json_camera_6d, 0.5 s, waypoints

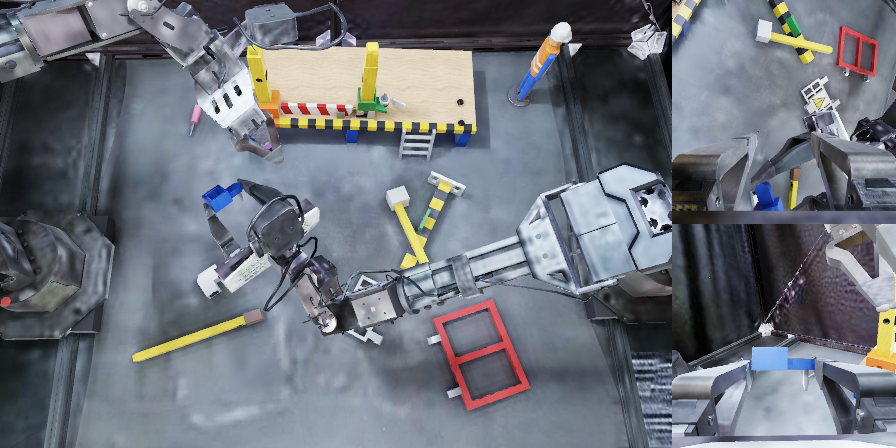R -148 -36 658, -67 -69 27, 73 -59 33, 49. L -82 -97 617, 50 49 71, 39 61 -69, 41. Camera 787, 0 -31 -95
{"right": {"position": [-0.148, -0.036, 0.658], "rotation": [0.068, -0.416, -0.907, 0.735, -0.594, 0.327], "gripper": 0.049}, "left": {"position": [-0.082, -0.097, 0.617], "rotation": [0.775, -0.620, -0.117, 0.385, 0.612, -0.691], "gripper": 0.041}}

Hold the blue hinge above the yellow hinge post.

{"right": {"position": [-0.090, -0.065, 0.649], "rotation": [0.144, -0.340, -0.929, 0.863, -0.415, 0.286], "gripper": 0.006}, "left": {"position": [-0.082, -0.097, 0.617], "rotation": [0.776, -0.620, -0.117, 0.385, 0.612, -0.691], "gripper": 0.042}}
